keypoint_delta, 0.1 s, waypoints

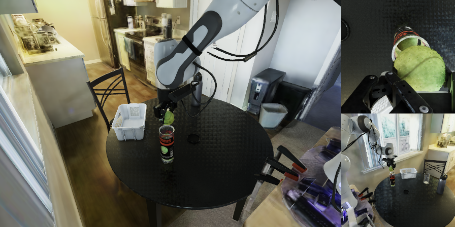R -21 469 663, 1 100 -1, -63 0 -78, 60. Camera 752, 0 55 83, 100 1 0

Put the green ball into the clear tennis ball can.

R500516501474501469524501531
